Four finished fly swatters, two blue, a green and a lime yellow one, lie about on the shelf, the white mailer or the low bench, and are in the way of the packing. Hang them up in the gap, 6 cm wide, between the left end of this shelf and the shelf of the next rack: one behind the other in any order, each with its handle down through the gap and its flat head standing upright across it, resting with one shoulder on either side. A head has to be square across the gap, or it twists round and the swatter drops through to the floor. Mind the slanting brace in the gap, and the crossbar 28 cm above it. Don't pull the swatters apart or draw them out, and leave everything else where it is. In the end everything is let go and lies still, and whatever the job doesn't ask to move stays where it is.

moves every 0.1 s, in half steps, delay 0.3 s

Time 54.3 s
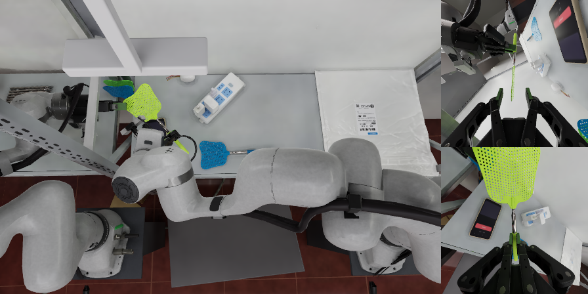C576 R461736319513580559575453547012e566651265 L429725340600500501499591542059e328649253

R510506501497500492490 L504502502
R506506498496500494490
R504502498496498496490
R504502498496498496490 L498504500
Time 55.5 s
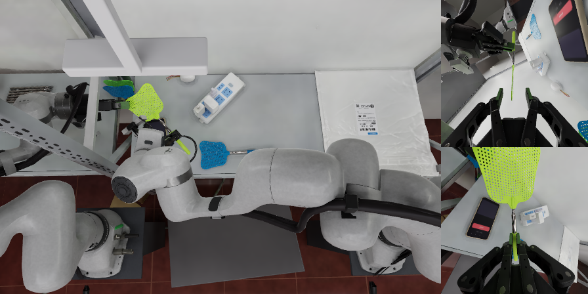C576 R462736320516579559574451546012e566652265 L431726342600500502499591543059e327651254

R502502496
R502502496 L498502500500500500460
R502502496 L498500500500500500460
R502502496 L500500500500500500460
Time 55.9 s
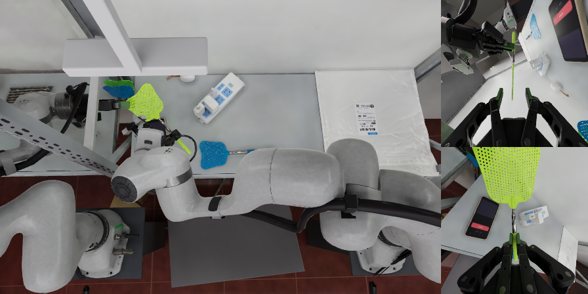C576 R462736320517579559574450546012e566652265 L431726342600500502499591542058e327651254

R502502496 L500500500500500500460
R500502496 L500500500500500500464
L500500500500502500474
L500500500500502500484
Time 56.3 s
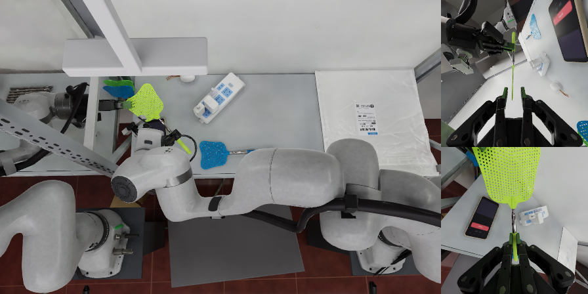C576 R462737320517579559573450546012e566652265 L431726342600500503499591542027e327651254

L500500500500502500494
hold
hold
R500502500498500500533
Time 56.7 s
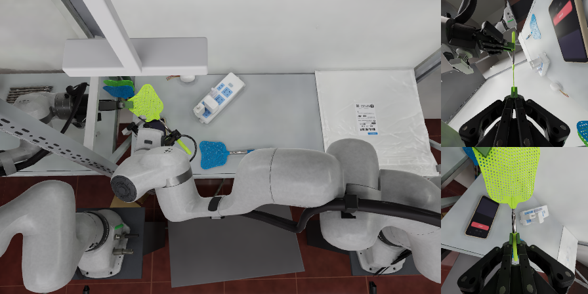C576 R462737320517579558573450546012e566652265 L431726342600500503499591542003e327651254

R500502500498500500534
R500502500500500500533
R502502500500500500523
R502502500500500500514
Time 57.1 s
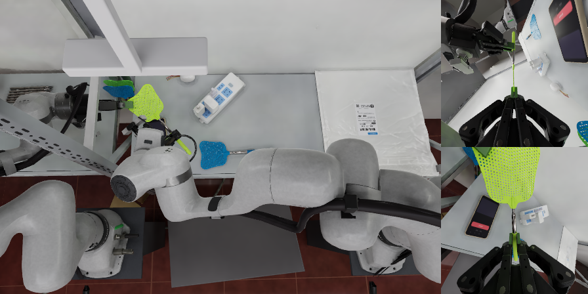C576 R462736320517580558573450547022e566652265 L431726342600500502499591542003e327651254

R502502502500500500505
hold
hold
hold
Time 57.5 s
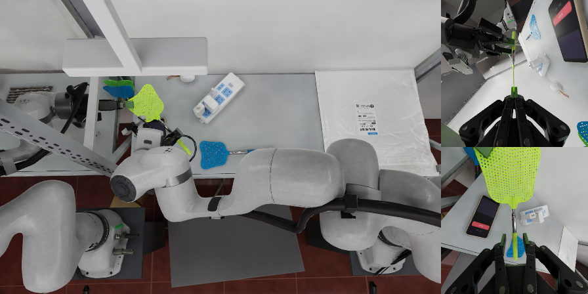C576 R462736319517580558573451547045e566652265 L431726342600500502499591542003e327651254

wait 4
R500498496
R500494494
R501484488 L494498498502500498498
R503474482500498500500 L492498499
R518464475494494498500 L468496501508498499498
R532454471490490495500 L446492504514498499498
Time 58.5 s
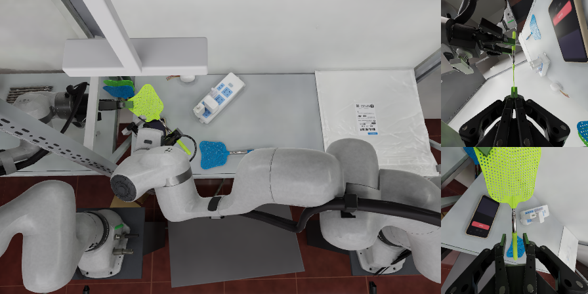C576 R462737319517580557573451547045e566651265 L431726342600500502500591542003e327651254

R567458469483482491500 L403486506526498500498
R599466472475474488500 L371482508536498501498
R636486479465462485500 L345480512544496500498
R664502485457452486500 L332478513550496500498
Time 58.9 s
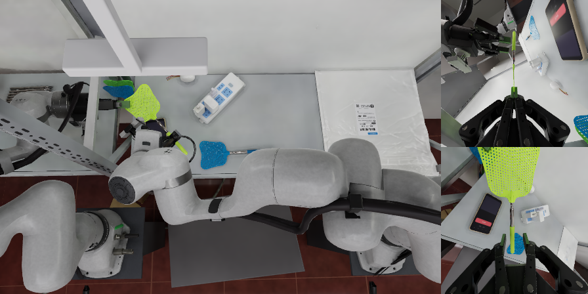C576 R464733315516583553569452554045e570645267 L422725342600500501500588548003e327652251

R695520494453442488500 L334478515558498499498
R717530497451434490500 L340478517564498499498
R727538496452432494500 L350482522576500500498
R729540492454430498500 L358484525584500499498
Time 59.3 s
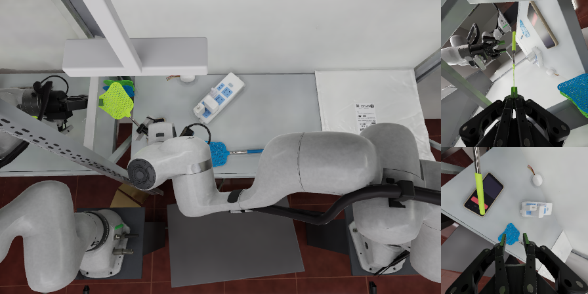C576 R481734314512593536549463579045e584631271 L397723343600502501498574567003e325655244

R714546489460436503500 L363484527590502499498
R696552488463440507500 L367484529592502499498
R659558489473452508500 L393488530586502503498
R629562490479460508500 L419490532580502506498
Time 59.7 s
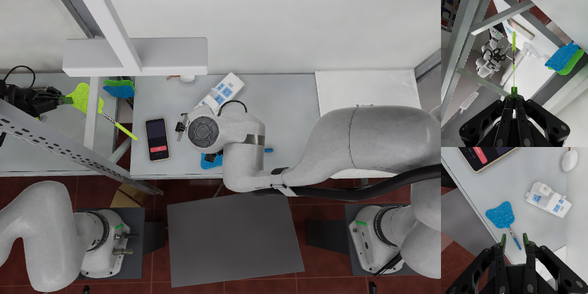C576 R506741316507599515520484597045e600620273 L378723345600504501497548588003e322661240

R589560489489472509500 L481498533561504513498
R561556491493482507500 L530504530545504520498
R537542491497490508500 L578516530530504528498
R519534493500496506500 L608526535521500538498
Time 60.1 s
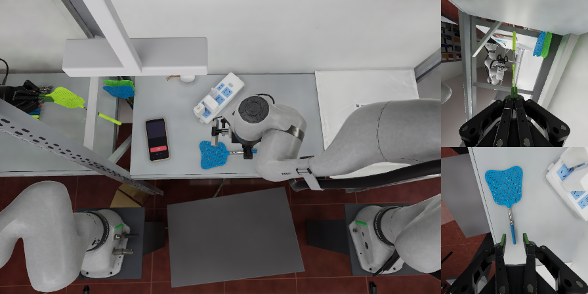C576 R527753315503600500496500600045e609615273 L365727347600509501498511599003e320670240

R508522497502500506500 L624536534514500545498
R506514500 L624546530510500551498
R506508502 L612556527507500557498
R508504505 L598562528505500563498
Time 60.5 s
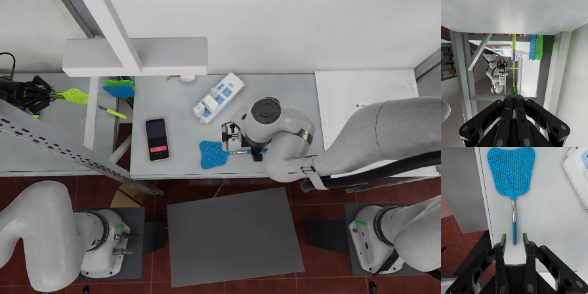C576 R530757314502600498492502600045e609616274 L376731352598521501499503600003e320669242

R508502505 L580564529503500560498
R508502505 L564566527501498558498
R508502505 L542562523502498550498
R508502505 L524562520503498542498
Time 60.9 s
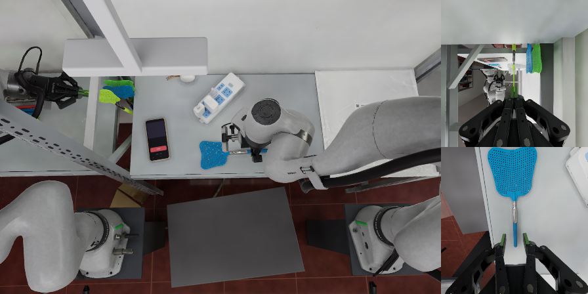C576 R530758314502600498492502600045e609616275 L395742358589546500499502600003e323660250

R510502505 L505556512504498530498
R510500505 L495550510504498520498
R508496505 L491538507505496514498
R506494504 L491528507505496510498
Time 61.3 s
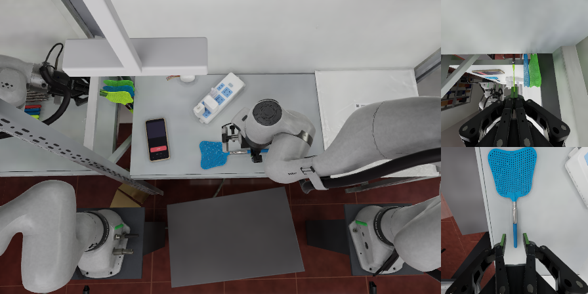C576 R529759314500600499492501600045e609616275 L400749360580559499500502600003e326654257

R504492502 L491516509507496509498
R504492502 L493508509507498507498
R504492502 L495506510507498507498
R504494500 L495506510507498507498
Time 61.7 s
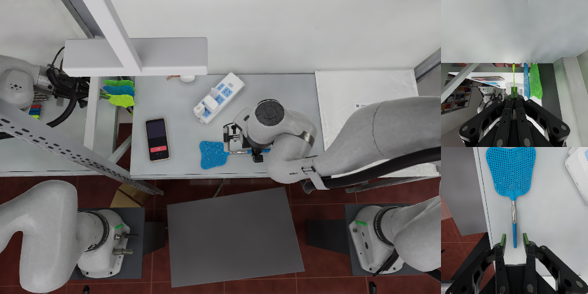C576 R530759314500600499493501600045e609616275 L399754360579562499499503600003e327653260

R502496500 L497504510507498507498
L497504510507498507498
L497504510507498507498
L497504510507498507498
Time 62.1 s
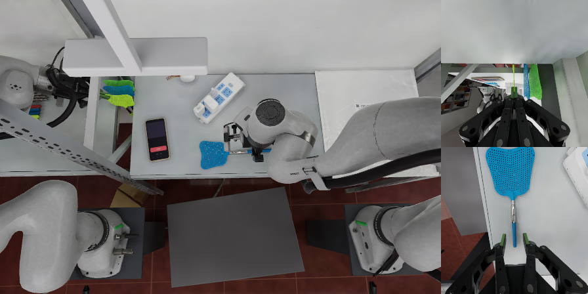C576 R530758314500600500493500600045e609616275 L399754360579562499499503600003e327653260

L497504510507498507498
L500502506505500506498
L500502500505500506498
hold
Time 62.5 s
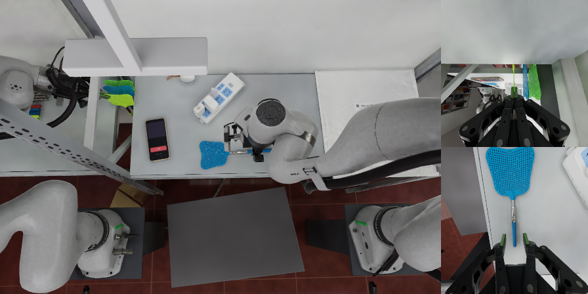C576 R530758314500600500493500600045e609615274 L399755361578562500498502600003e327653260

hold
hold
hold
hold
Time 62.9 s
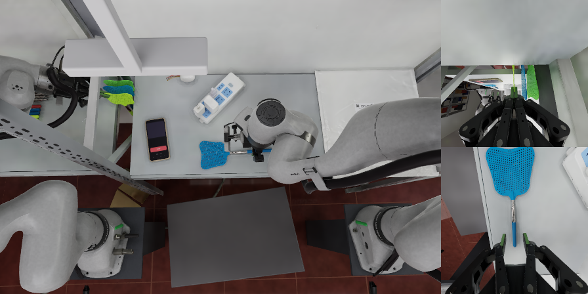C576 R530758314500600500493500600045e609615274 L399755362577564501498501600003e328652260

hold
hold
hold
hold
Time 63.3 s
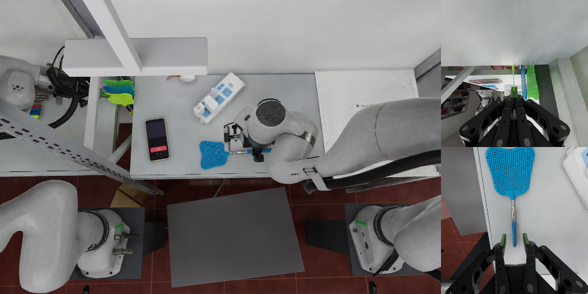C576 R530758314500600500493500600045e609615274 L399755362576565502498500600003e328651260

hold
hold
hold
hold
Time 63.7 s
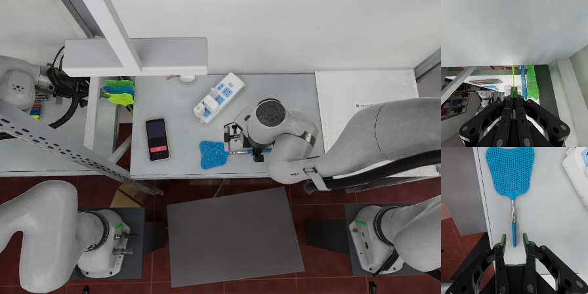C576 R530758314500600500493500600045e609615274 L399755362576565502498499600003e329651260

R502504500 L502500498498500498514
R502506500 L502500498498500498508
R506524500 L502498498498500498506
R510542499 L498496504
R510560499 L489488507
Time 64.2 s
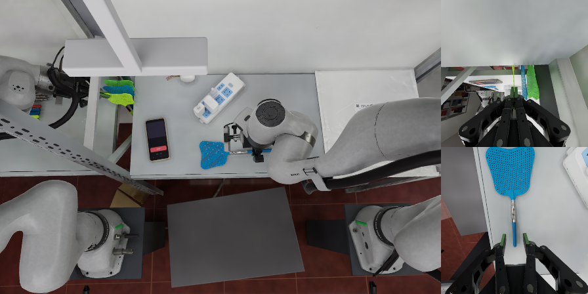C576 R531758314500600500493500600045e609616275 L399755361576565501498500600014e329651260

R504570498 L481482509
R496564500 L465470509
R490552499 L451456508
R486534501 L440440501
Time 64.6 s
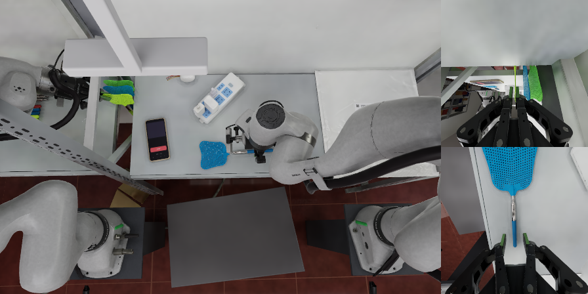C576 R534765314502600500493500600045e607617277 L399756360576565501498500600010e328651259

R484520503 L434430493
R484512505 L435428485
R484508505 L439432479
R484506505 L457444483
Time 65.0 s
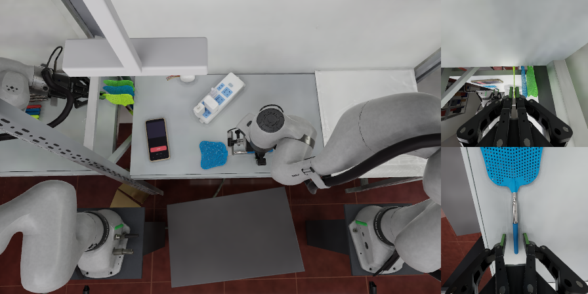C576 R535769314503600500493501600045e605619280 L392751360576565503497499600010e329649255

R484508505 L473456488498504496500
R484508505 L486466495498504496500
R484508505 L494472498496504496500
R484508505 L496474500496504496500
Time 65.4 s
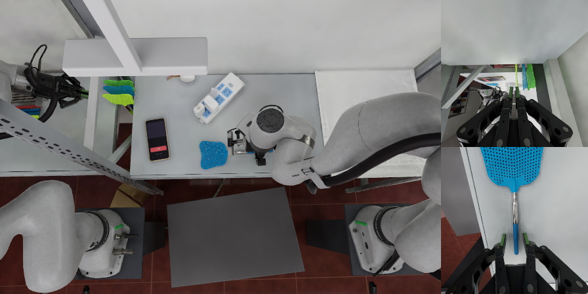C576 R535769314503600500493500600045e605620280 L385746358575566503496499600010e329646251

R484508505 L496474500496504496500
R486506503 L496474502498504496500
R490506503 L496474502498502496500
R494502504 L494474502
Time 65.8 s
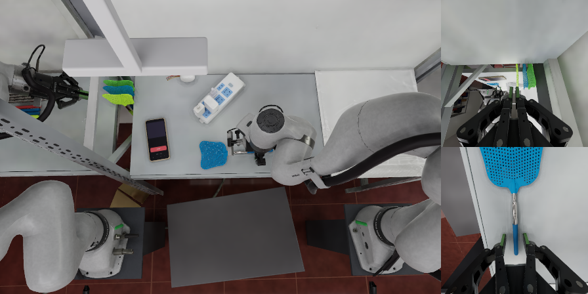C576 R534770314501600500493500600045e605620280 L385746357575566503497499600010e330646250

R496500502 L494474502
R496500502 L494474502
R496500502 L494474502
R496500502 L494474502
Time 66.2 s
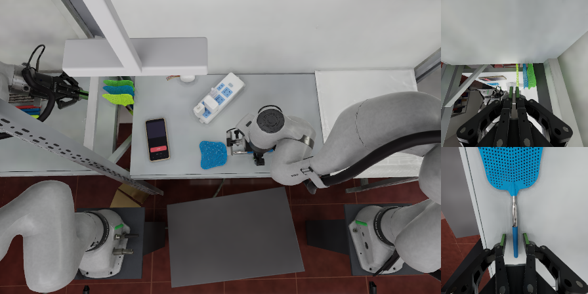C576 R533770314500600500493500600045e605620281 L385746357575566503497499600010e330646250

R496500502 L494478502
R496500502 L494484502
L496492502
hold
hold
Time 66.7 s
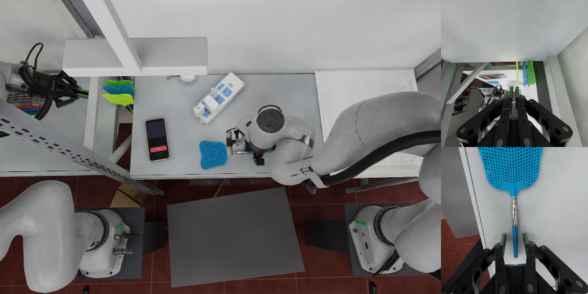C576 R533770314500600500493500600045e604620281 L385743357576565502497499600010e330645249

hold
hold
R500500500500498500460 L500498500498500498540
R500500500500498500460 L500498500498500498540
R500500500500498500460 L502496496495496494540
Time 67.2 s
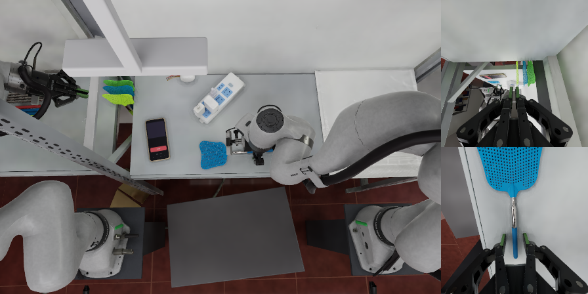C576 R532770314500600500493500600045e604621281 L385743357576565502498500600010e330645249

R500500500500500500468 L504494494489492491536
R500500500500500500478 L507490489479484484527
R500500500500500500487 L509486483470478477518
R500496500500500500488 L512482475458472471509
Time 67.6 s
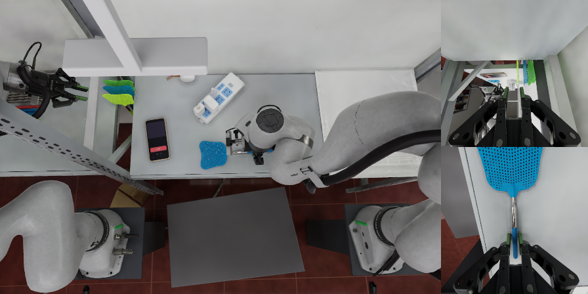C576 R532770314500600500493500600013e604621281 L385742357578563501497501600041e330645249

R500490500500500500488 L512480471451468464500
R500474500 L515478469445468461500
R502458500 L515476469441468459500
R500430498 L517474469437472457500
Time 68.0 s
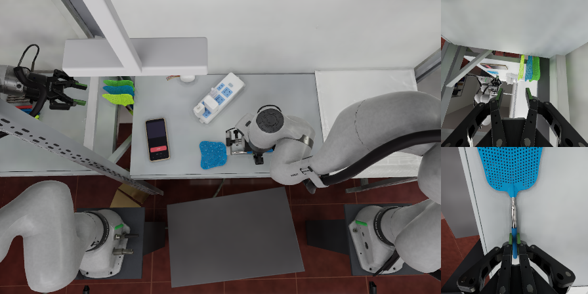C576 R532770314500600500493500600012e605620281 L387737353586550501485524596059e330646247

R502404494 L519474469433474455500
R491386493502508498490 L521474470433478455500
R481376492504512498490 L520474472431480454500
R450388492510526499490 L526474474435484457500
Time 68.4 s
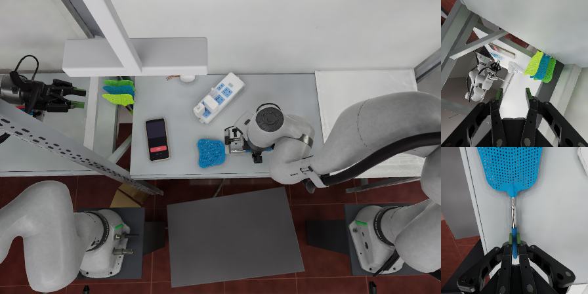C576 R530764315499600501494499600012e607618277 L389732347595531501481555581059e329647245

R425402490514538499490 L532476475437488459500
R387426487520552502490 L552482478447494466500
R362446491526562504490 L570488480452496470500
R340466499529570508490 L593496485466498477500
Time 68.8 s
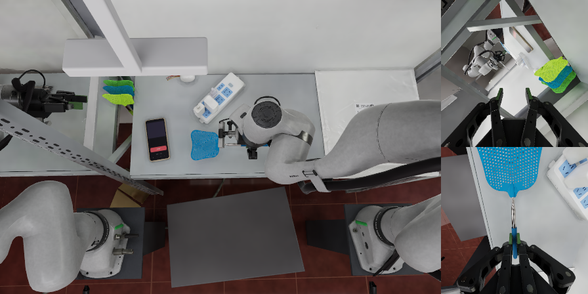C576 R522750316497600507504493600012e608615272 L392728344599514502488578562059e328648245

R325484506529574512490 L609502491473500484500
R322494512529572514490 L620510500483498493500
R324500518529570516490 L626514506488498497500
R346500520525562516490 L620512508492498499500
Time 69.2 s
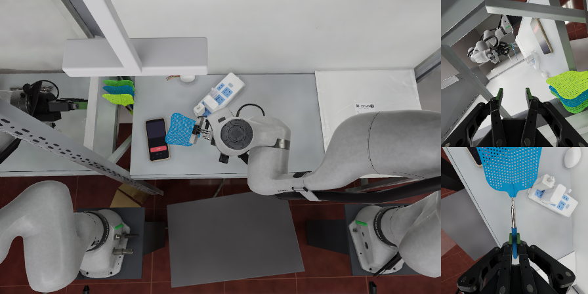C576 R500741314496597524537480591012e600619270 L402724341600501501499588547059e327650245

R366500519523554516490 L612512507494498502500
R400498518517540511490 L594512506
R428498518513530507490 L580512504
R459498517508520503490 L560512505
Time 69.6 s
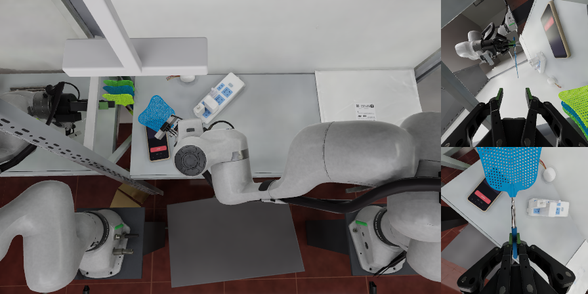C576 R474740314495592539567474569012e585629270 L420724341600499500501590543059e327650250

R479496514504514498490 L548512506
R495496512502508496490 L534512505
R501496508502506496490 L526512506
R506496504500504496490 L520510506
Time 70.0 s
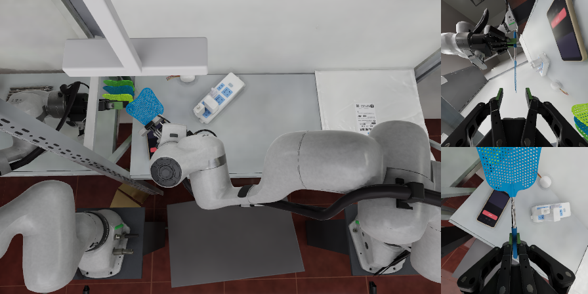C576 R466740315495590543575475562012e578635269 L428725341600500500500590543059e327651252

R508496503500504494490 L518510505
R510496503500502494490 L518510505
R510496503500502494490 L518510505
R510498503 L518510505
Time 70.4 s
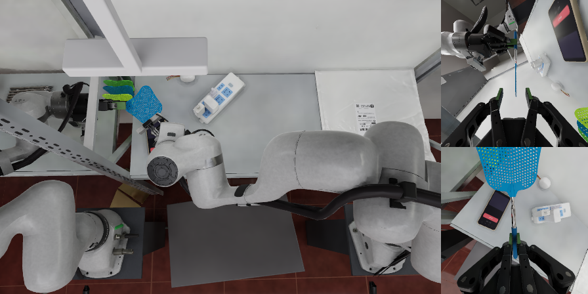C576 R465740316495590543575475561012e577636269 L429725341600500500500590543059e327652252

R510498503 L516508505
R510498503 L510506503
R510498501 L504504502
R510496501
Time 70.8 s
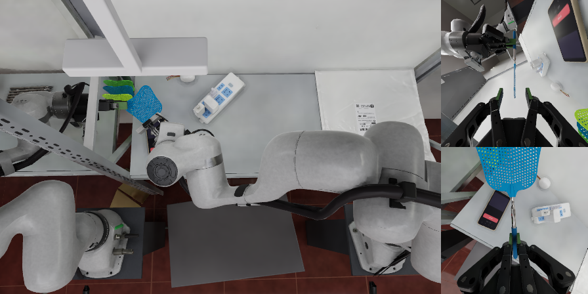C576 R465740316495590544575475561012e577636269 L430725341600500501499590543059e326652253

R508496501
R506498500 L498504502
R506498500
R506498500
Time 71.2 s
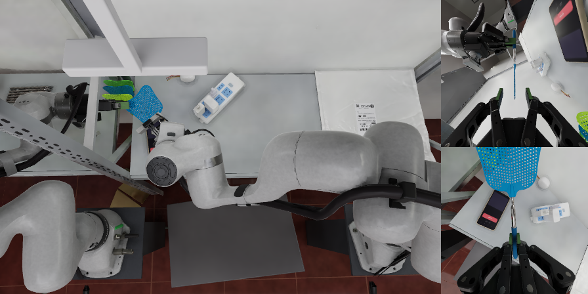C576 R465740316496590544575474560012e577636269 L431726342600500502500590543059e326653253

R506498500
R506498500
R504498500
hold
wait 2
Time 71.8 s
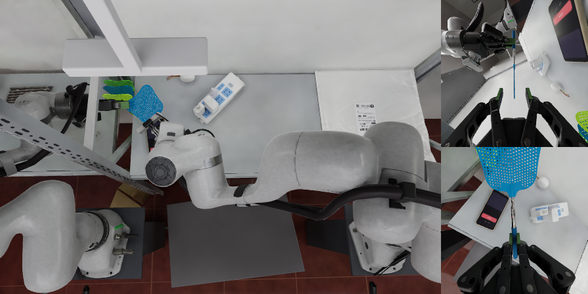C576 R466739316497590544576473560012e577636269 L431726342600500502499590543059e326653253

hold
hold
L500502500500500500460
L500502500500500500460
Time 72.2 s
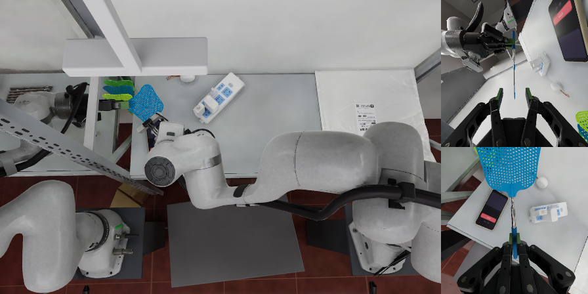C576 R466739316498590544576473559012e577636269 L431726342600500502499590543059e326653253

L500502500500500500460
L500502500500500500460
L500502500500500500464
L500502498500500500474
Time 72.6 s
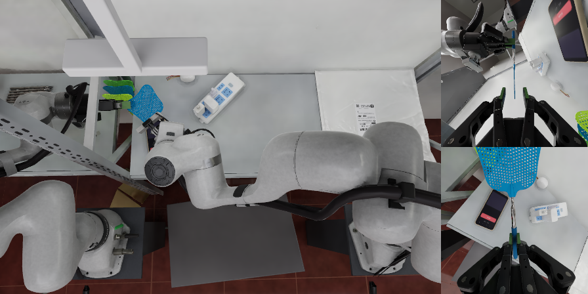C576 R466739316498590544575472560012e577636269 L431726342600500502499590543032e326653253

L500502498500500500484
L500500498500500500494
hold
hold
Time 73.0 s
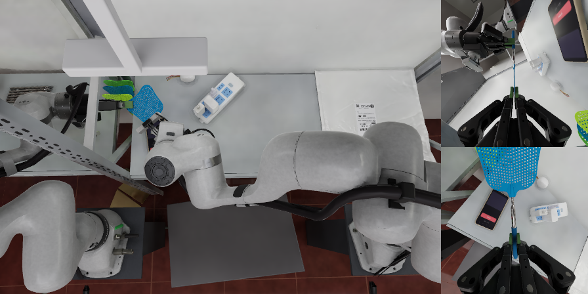C576 R466739316498590544575473560012e577636269 L431726342600500502499591542003e326654253

R502500498500500500533
R502500498500500500533
R502500498500500500532
R502500498500500500523
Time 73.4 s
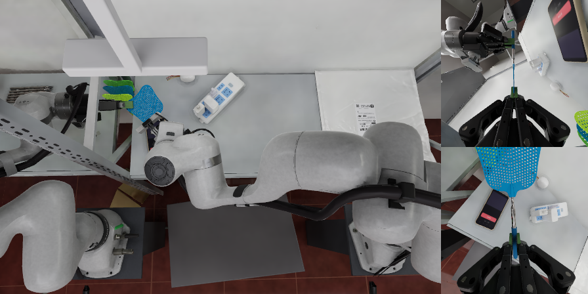C576 R466739316498590544575473560018e577636269 L431726342600500502499591542003e326654253

R502500498500500500513
hold
hold
hold
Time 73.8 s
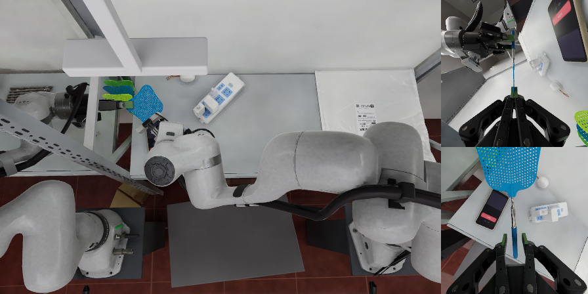C576 R466739316498590544575473560045e577636269 L431726342600500502499591542003e326654253

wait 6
R504498498
R504494496
R507480491 L494500500
R511468487 L490498501
R522450482 L466496501508500499498
R534436481 L440492501516500499498
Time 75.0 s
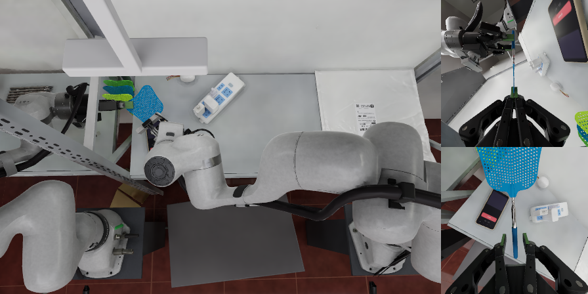C576 R466739316498590544575473560045e577636269 L431726342600500502499591542003e326654252

R555430484 L396486502526502500498
R573428490 L361478501534504499498
R598438502 L335476501542504497498
R615446513 L325476500548504498498
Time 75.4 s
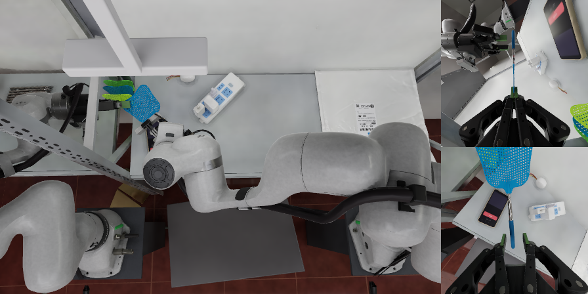C576 R467733313497590544575473560045e581632268 L425726342600501503498588548003e326654249

R630458525 L327476500556504499498
R634466531 L333476501564506499498
R632472531 L341478501574506500498
R626474530498496506500 L347480502582508501498
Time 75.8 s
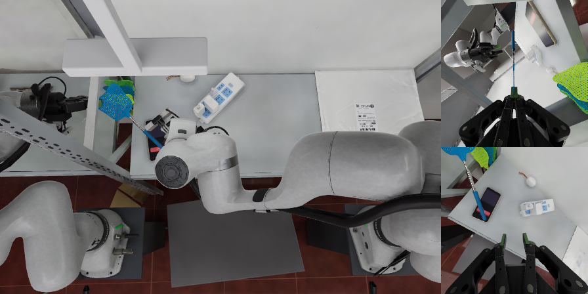C576 R480724315500590544576471559045e590623265 L400723342600502504496574567003e325655240

R611476523498496506500 L355480502586508501498
R597478520500496506500 L359480505588508501498
R571482514500496506500 L395486508578510504498
R552486508500496506500 L427492508570510508498
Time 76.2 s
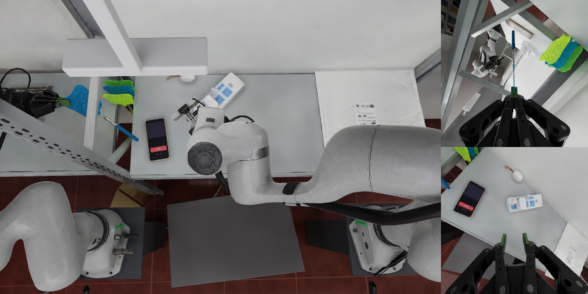C576 R500721321500590544576471559045e603615263 L374722342600505504494538592003e322663234

R530488504500496506500 L493506511549512516498
R516492503500496506500 L543514512532512523498
R506492502500496506500 L587528515518510532498
R502494504500496506500 L615538519511506539498
